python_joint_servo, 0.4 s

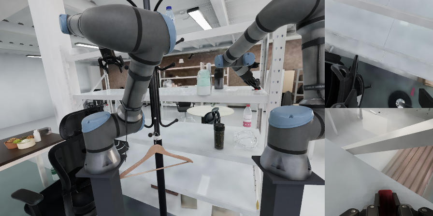R joints -74 -99 -104 -68 46 90, 595 -529 453, 19 -67 -72, -96 -28 1, 21. L joints -44 -53 -111 -85 70 41, 373 429 622, 48 0 -88, 1 -100 1, 87. Camera -565 -1 588, 97 14 -21, 13 -99 -7
right.servo_j([-1.286, -1.727, -1.807, -1.188, 0.802, 1.570])
right.gripper.move(0.021)
left.servo_j([-0.775, -0.924, -1.938, -1.491, 1.224, 0.709])
left.gripper.move(0.087)

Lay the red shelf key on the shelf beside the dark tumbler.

right.servo_j([-1.266, -1.699, -1.776, -1.264, 0.802, 1.596])
right.gripper.move(0.000)
